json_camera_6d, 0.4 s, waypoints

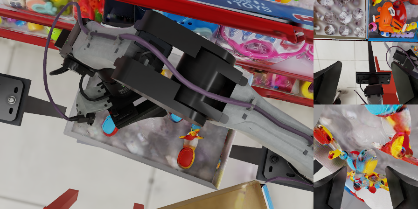R -8 -6 886, 29 52 81, -40 -70 59, 69. L -302 -324 420, 6 -38 92, 98 19 2, 87. Camera 948, 4 -7 -100
{"right": {"position": [-0.008, -0.006, 0.886], "rotation": [-0.871, 0.492, -0.005, -0.400, -0.701, 0.591], "gripper": 0.069}, "left": {"position": [-0.302, -0.324, 0.420], "rotation": [0.185, -0.905, -0.384, 0.981, 0.193, 0.019], "gripper": 0.087}}

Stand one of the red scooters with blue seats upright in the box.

{"right": {"position": [0.000, 0.000, 0.901], "rotation": [-0.870, 0.493, 0.010, -0.385, -0.692, 0.611], "gripper": 0.069}, "left": {"position": [-0.302, -0.324, 0.420], "rotation": [0.185, -0.904, -0.384, 0.981, 0.193, 0.019], "gripper": 0.087}}
